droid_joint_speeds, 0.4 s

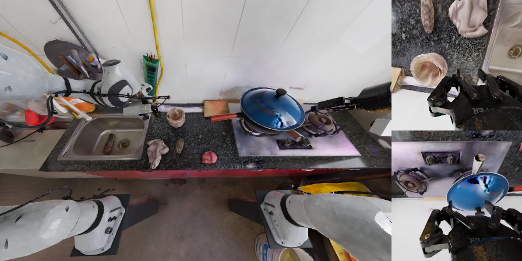R joints -6 -63 -6 -161 -2 126 -11, 345 -513 389, 46 0 -89, 0 100 1, 88. L joints 8 10 -27 -131 -3 143 -24, 508 262 142, 2 -11 -99, -11 99 -12, 55. Camera 68 -1 714, 50 -2 -87, -2 -100 1

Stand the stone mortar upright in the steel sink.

[0.00, 0.00, 0.00, 0.00, 0.00, 0.00, 0.00, 0.00, -0.14, 0.15, 0.00, 0.17, 0.10, 0.00, -0.27, 0.37]
